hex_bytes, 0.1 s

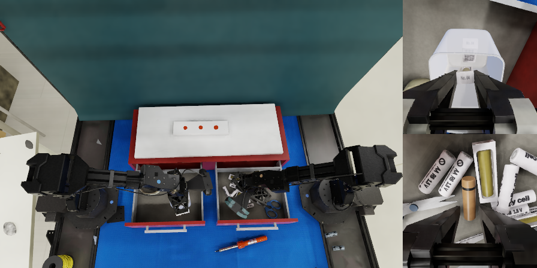R 181 991 187, -1 100 -1, -78 0 63, 22. L -87 924 160, 0 100 0, 26 0 -97, 18. Camera 1012, 0 91 41, 100 0 0

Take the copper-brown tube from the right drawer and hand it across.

800800800800800800A75800800800800800800F14
